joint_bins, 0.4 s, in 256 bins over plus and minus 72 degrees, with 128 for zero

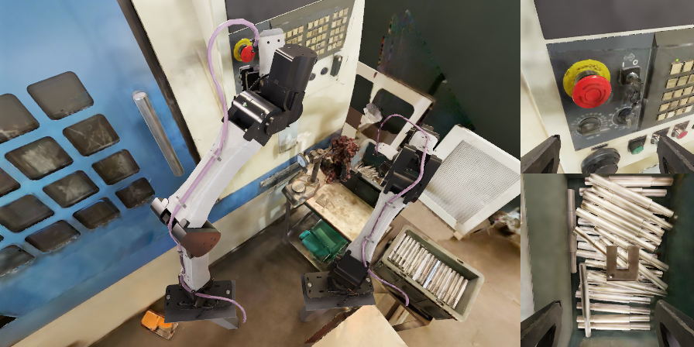R joints -41 147 122 -61 -13 -79, 409 -511 171, 21 13 -97, 62 -78 3, 63. L joints -49 105 135 -49 -58 -16, 386 -20 688, 97 17 -17, 18 -98 0, 66. Camera -145 14 1046, 56 -2 -83, -8 -100 -3

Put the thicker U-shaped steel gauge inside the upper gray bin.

127 104 108 124 128 127 245 128 128 128 128 128 128 188
